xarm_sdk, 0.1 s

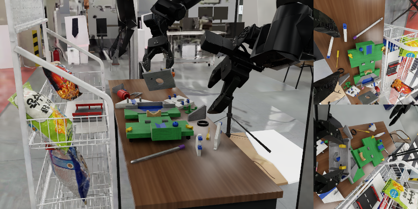R 414 -258 172, 19 67 -71, 86 -47 -21, 72. L 357 153 162, 31 -56 -77, -28 -82 49, 92. Camera 698 1046 438, -20 -94 -29, -98 21 0
right.set_servo_cartesian([413.9, -258.5, 171.6, -163.3, -41.8, 50.3])
right.set_gripper_position(667)
left.set_servo_cartesian([356.7, 152.6, 162.2, 147.3, -24.3, -4.1])
left.set_gripper_position(850)

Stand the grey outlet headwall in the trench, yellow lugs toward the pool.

right.set_servo_cartesian([423.5, -236.1, 167.1, -163.4, -48.6, 55.8])
right.set_gripper_position(480)
left.set_servo_cartesian([356.8, 152.5, 162.4, 147.3, -24.3, -4.1])
